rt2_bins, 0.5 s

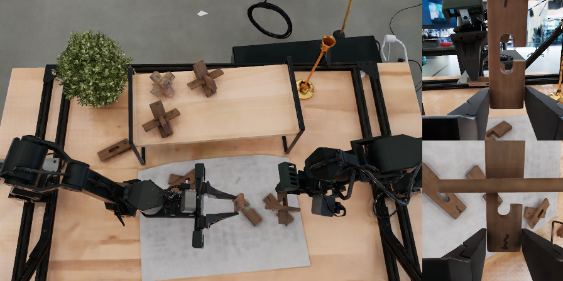R -31 -153 138, -7 61 -79, 1 80 61, 28. L -71 -33 160, -3 -100 6, -100 3 -3, 28. Camera -201 26 926, 35 -2 -94, -2 -100 1

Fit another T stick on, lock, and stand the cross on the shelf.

0 128 128 128 128 128 128 255 126 114 116 124 128 128 255
